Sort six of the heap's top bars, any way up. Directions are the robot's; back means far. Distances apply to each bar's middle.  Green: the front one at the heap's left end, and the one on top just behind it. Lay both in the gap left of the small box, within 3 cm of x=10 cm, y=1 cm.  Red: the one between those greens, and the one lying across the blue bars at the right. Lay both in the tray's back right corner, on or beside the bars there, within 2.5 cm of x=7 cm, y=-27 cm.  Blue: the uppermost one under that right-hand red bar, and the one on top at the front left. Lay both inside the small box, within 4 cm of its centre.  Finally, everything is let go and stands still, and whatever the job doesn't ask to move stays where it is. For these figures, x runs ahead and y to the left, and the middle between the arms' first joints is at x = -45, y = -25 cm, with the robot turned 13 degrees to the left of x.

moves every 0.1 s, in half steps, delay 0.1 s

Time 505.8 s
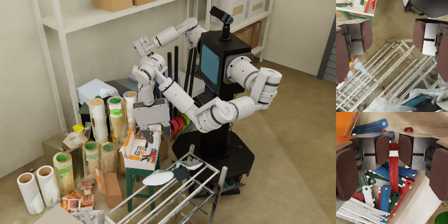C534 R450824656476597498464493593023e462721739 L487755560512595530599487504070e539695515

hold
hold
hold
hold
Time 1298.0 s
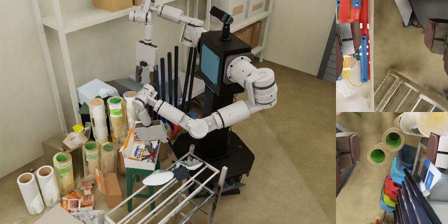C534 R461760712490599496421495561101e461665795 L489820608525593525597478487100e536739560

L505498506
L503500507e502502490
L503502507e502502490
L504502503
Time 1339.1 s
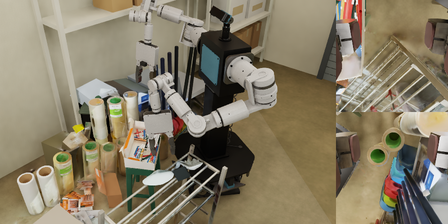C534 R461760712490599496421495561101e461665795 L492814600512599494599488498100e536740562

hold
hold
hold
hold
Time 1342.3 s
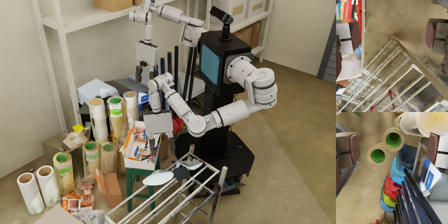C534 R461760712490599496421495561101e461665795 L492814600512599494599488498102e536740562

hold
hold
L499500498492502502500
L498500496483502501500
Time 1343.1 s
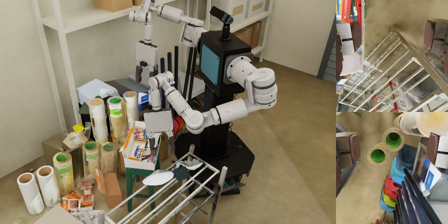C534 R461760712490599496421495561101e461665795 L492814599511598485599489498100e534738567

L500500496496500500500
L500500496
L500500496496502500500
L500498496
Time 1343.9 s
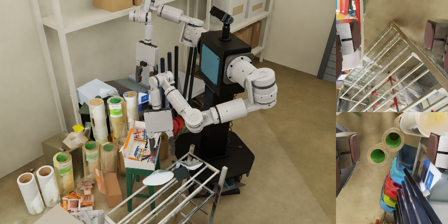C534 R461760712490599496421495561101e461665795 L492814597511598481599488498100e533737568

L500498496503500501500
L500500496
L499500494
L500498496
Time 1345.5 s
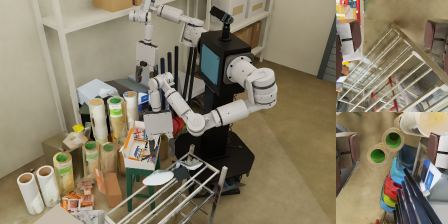C534 R461760712490599496421495561101e461665795 L492813593511598486599489498101e535739563

L500498496
L500500496502500499500
L500500496504500500500
L500498496
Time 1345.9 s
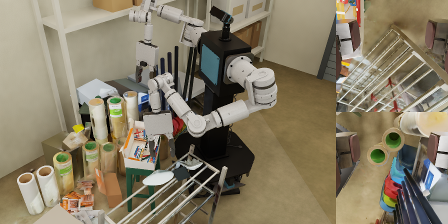C534 R461760712490599496421495561101e461665795 L492812592511599488599489498101e535739561

L500498496
L498498496502500499500
hold
hold
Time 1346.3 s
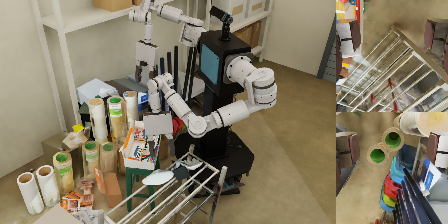C534 R461760712490599496421495561101e461665795 L492812591511599490599489498100e536739560

hold
hold
hold
hold
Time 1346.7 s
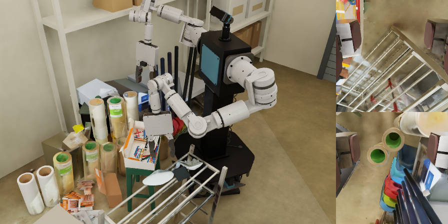C534 R461760712490599496421495561101e461665795 L492812591511599490599489498101e536739560

hold
hold
hold
hold
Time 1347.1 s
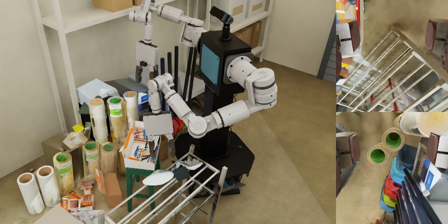C534 R461760712490599496421495561101e461665795 L492812591511599490599489498101e536739560

hold
hold
hold
hold
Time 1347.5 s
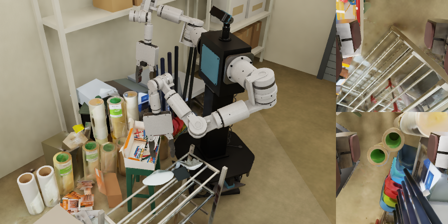C534 R461760712490599496421495561101e461665795 L492812591511599490599489498100e536739560

hold
hold
hold
hold
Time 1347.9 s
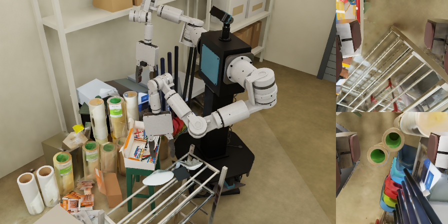C534 R461760712490599496421495561101e461665795 L492812591511599490599489498101e536739560

hold
hold
hold
hold
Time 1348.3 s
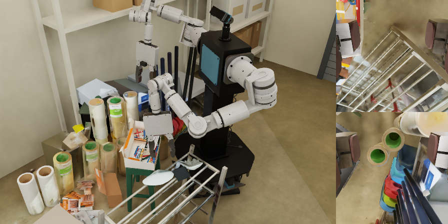C534 R461760712490599496421495561101e461665795 L492812591511599490599489498101e536739560

hold
hold
hold
hold
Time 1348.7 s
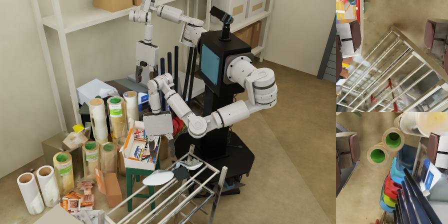C534 R461760712490599496421495561101e461665795 L492812591511599490599489498100e536739559

hold
L497502495504504503500e505504482
L492506482510512507500e515508447
L491508467514520511500e529508411
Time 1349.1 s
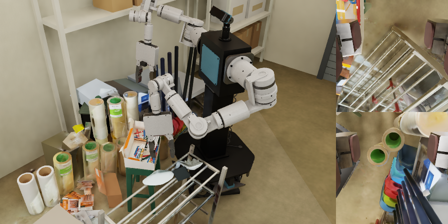C534 R461760712490599496421495561101e461665795 L491812590510599492599490495101e537740556

L499508456515524513500e541508395
L510506460512522512500e544506404
L513504472506514508500e532504436
L507502486502506504500e514500474
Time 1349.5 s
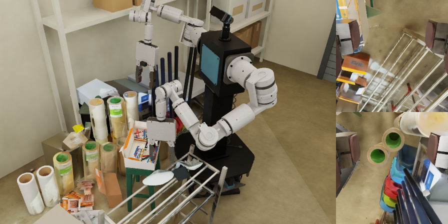C534 R461760712490599496421495561101e461665795 L491813583500600501598500479101e544741538

L502500495
hold
hold
hold
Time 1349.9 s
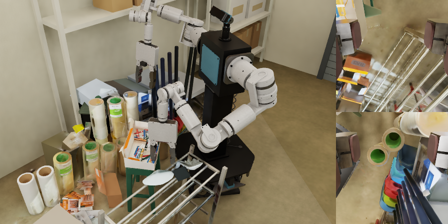C534 R461760712490599496421495561101e461665795 L492814582499600501597501477100e545741535

hold
hold
hold
hold
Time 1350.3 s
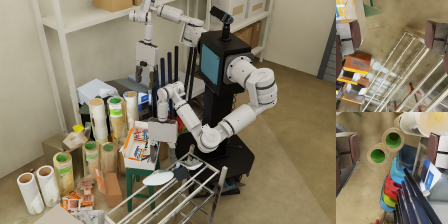C534 R461760712490599496421495561101e461665795 L492814582499600501597501477101e545741535

hold
hold
hold
hold
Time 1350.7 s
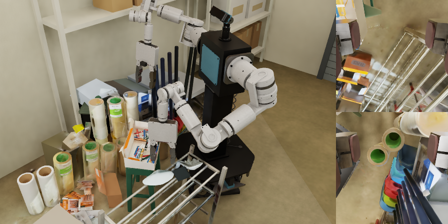C534 R461760712490599496421495561101e461665795 L492814582499600501597501477101e545741535

hold
hold
hold
hold
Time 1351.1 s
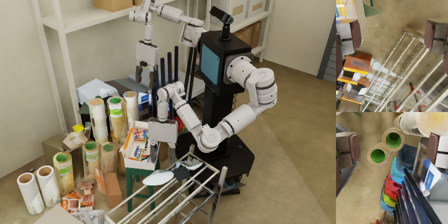C534 R461760712490599496421495561101e461665795 L492814582499600501597501477100e545741535

hold
hold
hold
hold
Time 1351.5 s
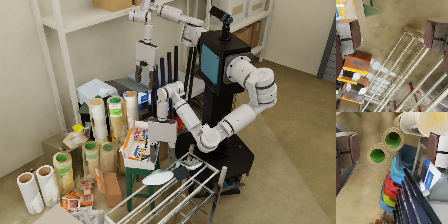C534 R461760712490599496421495561101e461665795 L492814582499600501597501477101e545741535

hold
hold
hold
hold
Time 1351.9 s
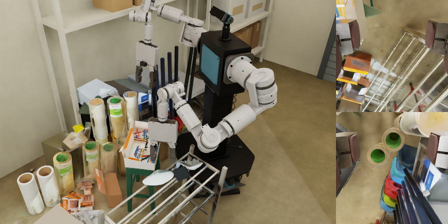C534 R461760712490599496421495561101e461665795 L492814582499600501597501477101e545741535

hold
hold
hold
hold
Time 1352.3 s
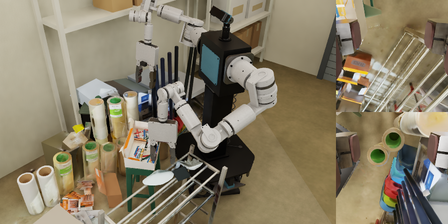C534 R461760712490599496421495561101e461665795 L492814582499600501597501477100e545741535

hold
hold
hold
hold
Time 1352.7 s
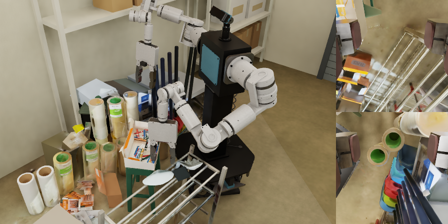C534 R461760712490599496421495561101e461665795 L492814582499600501597501477101e545741535

hold
hold
hold
hold
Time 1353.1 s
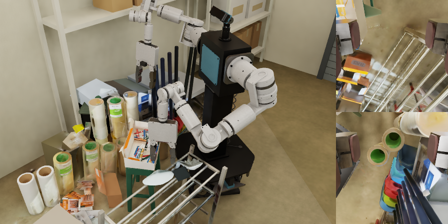C534 R461760712490599496421495561101e461665795 L492814582499600501597501477101e545741535

hold
hold
hold
hold
